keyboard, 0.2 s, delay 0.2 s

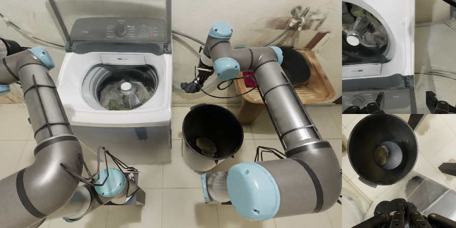R 143 688 549, -10 99 3, -67 -5 -74, 9. L -563 539 602, 7 71 70, -99 0 10, 69. Camera 1681, 1 87 49, 100 -1 0

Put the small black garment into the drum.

R> a11 r24 w1 j1 x9
